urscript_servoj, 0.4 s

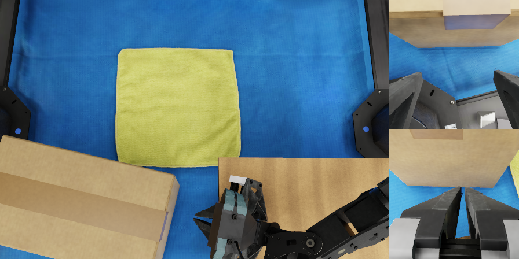R joints 37 8 17 -56 44 83, -189 -18 12, 17 72 -67, 98 -21 3, 2. L joints -107 -56 56 34 90 -95, -111 383 33, -16 -53 -83, -97 22 4, 67. Camera -179 -4 625, 23 0 -97, 1 -100 0
servoj([0.6481, 0.1456, 0.3037, -0.9713, 0.7742, 1.4467]) # right
rq_move(247) # right
servoj([-1.8652, -0.9838, 0.9826, 0.5910, 1.5782, -1.6546]) # left
rq_move(0) # left

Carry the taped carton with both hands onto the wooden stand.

servoj([0.6860, 0.1723, 0.2582, -1.0040, 0.8151, 1.5054]) # right
rq_move(250) # right
servoj([-1.9273, -0.9065, 1.0149, 0.6471, 1.5637, -1.7431]) # left
